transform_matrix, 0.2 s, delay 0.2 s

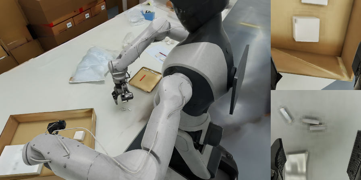R 322 169 94, -24 25 -94, 59 80 7, 70. L 311 566 167, 29 -24 -93, -64 -77 0, 79. Camera -95 609 874, 38 -55 -74, -82 -57 0
right matrix: -0.771 0.591 -0.237 0.322 0.540 0.804 0.250 0.169 0.339 0.065 -0.939 0.094; gripper: 0.070
left matrix: 0.715 -0.637 0.288 0.311 -0.591 -0.771 -0.238 0.566 0.373 0.000 -0.928 0.167; gripper: 0.079

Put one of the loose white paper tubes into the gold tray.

right matrix: -0.808 0.580 -0.104 0.331 0.563 0.812 0.155 0.164 0.174 0.066 -0.982 0.067; gripper: 0.039
left matrix: 0.714 -0.638 0.288 0.311 -0.591 -0.770 -0.238 0.566 0.374 0.000 -0.927 0.166; gripper: 0.080
